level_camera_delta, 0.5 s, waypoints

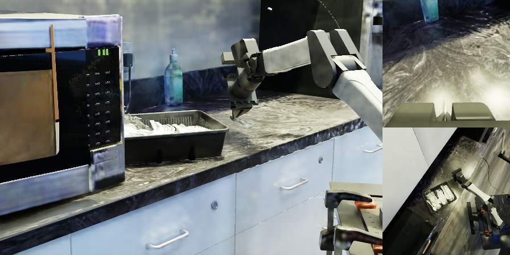R 123 341 1577, -23 54 81, 96 -1 28, 1. Camera 387, 0 23 97, 100 0 0

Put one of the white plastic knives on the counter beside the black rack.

R501528502497498500521
